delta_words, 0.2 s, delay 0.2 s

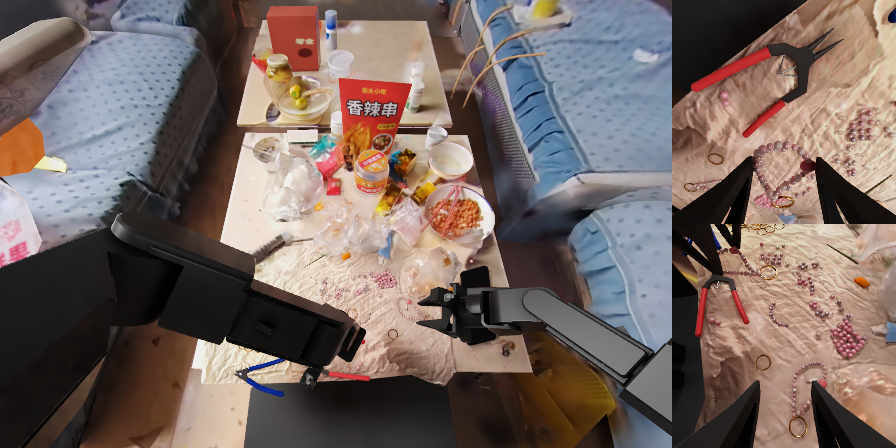R 180 660 157, -70 70 14, 20 0 98, 39. L -3 682 114, 5 100 8, -86 1 51, 48. Base. Camera 771, -1 87 50, 100 1 0

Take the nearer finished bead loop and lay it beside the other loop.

R left 22 up 6 near 3 ccw 14 tipright 1 open 5 L right 5 up 6 away 8 tipaway 1 cw 1 close 11 B500500500
